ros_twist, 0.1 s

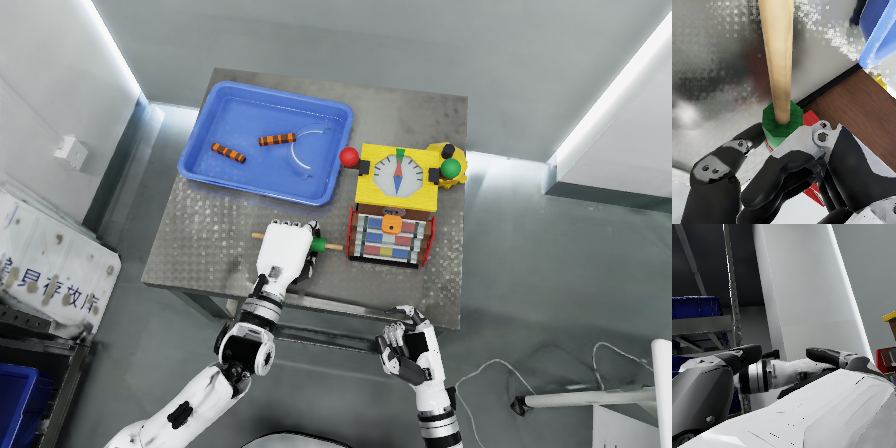R 361 -93 120, 24 77 59, 97 -17 -18, 37, tips -5 106 214, -5 161 205, -15 117 145, -33 120 143, -51 125 142. L 501 52 41, 44 -68 -59, 82 3 58, 25, tips 86 102 176, 87 158 181, 74 120 126, 90 120 117, 107 125 111. Camera 220 -48 799, 40 9 -91, 21 -98 0

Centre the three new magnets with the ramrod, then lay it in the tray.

right_twist: {linear: {x: 0.000, y: 0.000, z: 0.000}, angular: {x: 0.00, y: 0.00, z: 0.00}}
right_gripper: {position: 0.042}
right_thumb: {thumb_x: 0.000, thumb_y: 0.000, thumb_z: 0.000}
right_index: {index_x: 0.000, index_y: 0.000, index_z: 0.000}
right_middle: {middle_x: 0.000, middle_y: 0.000, middle_z: 0.000}
right_ring: {ring_x: 0.000, ring_y: 0.000, ring_z: 0.000}
right_little: {little_x: 0.000, little_y: 0.000, little_z: 0.000}
left_twist: {linear: {x: 0.065, y: 0.019, z: 0.105}, angular: {x: 0.02, y: 0.20, z: 0.01}}
left_gripper: {position: 0.000}
left_thumb: {thumb_x: 0.000, thumb_y: 0.000, thumb_z: 0.000}
left_index: {index_x: 0.000, index_y: 0.000, index_z: 0.000}
left_middle: {middle_x: 0.000, middle_y: 0.000, middle_z: 0.000}
left_ring: {ring_x: 0.000, ring_y: 0.000, ring_z: 0.000}
left_little: {little_x: 0.000, little_y: 0.000, little_z: 0.000}
